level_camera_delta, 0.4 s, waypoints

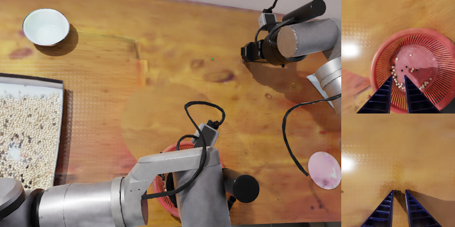R 387 686 436, -3 91 40, 100 0 7, 23. L 150 635 82, 15 95 26, 88 0 -48, 24. Camera 699, 19 93 33, 98 -20 0

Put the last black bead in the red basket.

R499500500500500500501 L435447558501500500499
